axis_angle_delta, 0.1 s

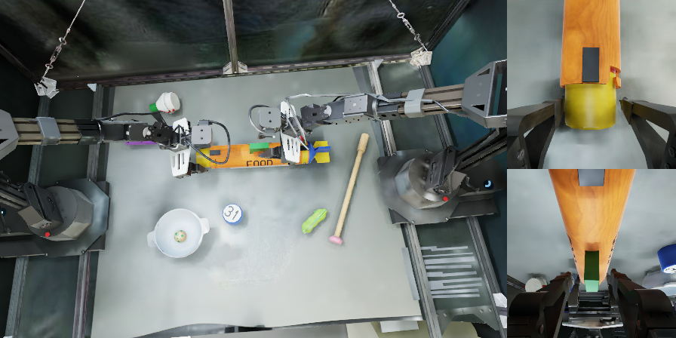R 129 -55 91, 4 69 -73, -100 4 -1, 44. L 133 106 33, -2 -51 -86, -100 2 1, 60. Camera -181 -17 835, 32 -1 -95, -9 -100 -1

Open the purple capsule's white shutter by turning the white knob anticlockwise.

right position: -0.3 0.1 -0.1; rotation: -0.33 0.71 0.63 0.6; gripper: 4.4
left position: -0.2 -0.1 0.4; rotation: -0.72 -0.48 -0.51 0.5; gripper: 6.2
